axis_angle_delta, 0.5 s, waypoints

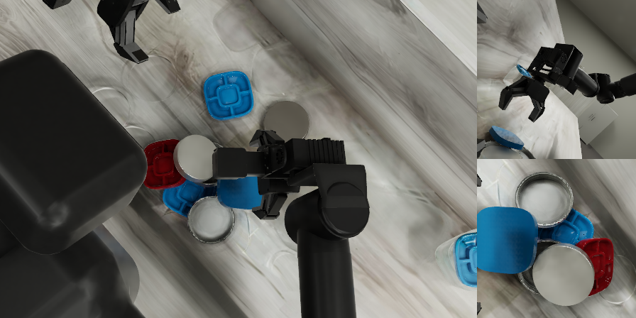R 271 -84 71, -28 24 -93, 65 76 1, 106. L 300 166 196, 0 -100 0, -71 0 -71, 107. Camera 145 -180 1201, 11 12 -99, 74 -68 0

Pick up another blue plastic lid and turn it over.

right position: -0.7 -0.1 -0.7; rotation: 0.15 0.48 -0.86 5.7; gripper: 10.6
left position: 0.0 0.0 0.0; rotation: -0.78 -0.32 -0.54 0.1
